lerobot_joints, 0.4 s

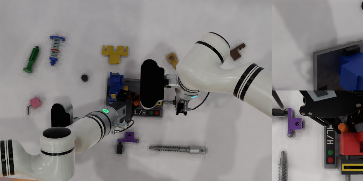R joints 70 101 -142 -55 -105 -72 -218, 354 -91 54, 0 1 -100, 100 -1 0, 12. L joints -39 -99 154 94 168 46 1, 352 22 50, 46 -39 -79, 86 0 50, 17. Camera 158 9 917, 25 1 -97, 4 -100 0
{"right_j1.pos": 70.2, "right_j2.pos": 101.4, "right_j3.pos": -142.4, "right_j4.pos": -55.0, "right_j5.pos": -104.9, "right_j6.pos": -72.1, "right_j7.pos": -217.6, "right_grip.pos": 19, "left_j1.pos": -39.4, "left_j2.pos": -99.2, "left_j3.pos": 154.0, "left_j4.pos": 94.0, "left_j5.pos": 168.0, "left_j6.pos": 46.0, "left_j7.pos": 0.7, "left_grip.pos": 27}

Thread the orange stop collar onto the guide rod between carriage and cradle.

{"right_j1.pos": 72.1, "right_j2.pos": 103.6, "right_j3.pos": -142.1, "right_j4.pos": -52.5, "right_j5.pos": -104.7, "right_j6.pos": -72.3, "right_j7.pos": -217.3, "right_grip.pos": 11, "left_j1.pos": -38.1, "left_j2.pos": -99.8, "left_j3.pos": 152.5, "left_j4.pos": 94.1, "left_j5.pos": 167.6, "left_j6.pos": 46.2, "left_j7.pos": 3.2, "left_grip.pos": 24}
